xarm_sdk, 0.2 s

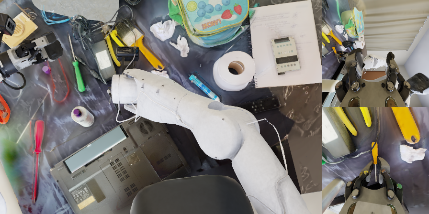R 495 58 17, 28 0 -96, -12 -99 -4, 9. L 564 227 324, 32 -95 -5, -6 -7 100, 66. Camera 193 15 1286, 17 -3 -99, -15 -99 0
right.set_servo_cartesian([494.8, 57.6, 16.9, -177.7, -16.0, -7.8])
right.set_gripper_position(62)
left.set_servo_cartesian([564.0, 227.3, 324.3, 92.8, -4.5, 18.5])
left.set_gripper_position(467)

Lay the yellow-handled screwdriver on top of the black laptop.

right.set_servo_cartesian([490.6, 56.2, 19.1, -177.7, -16.0, -11.2])
right.set_gripper_position(0)
left.set_servo_cartesian([564.0, 227.3, 324.2, 92.8, -4.5, 18.5])
left.set_gripper_position(469)
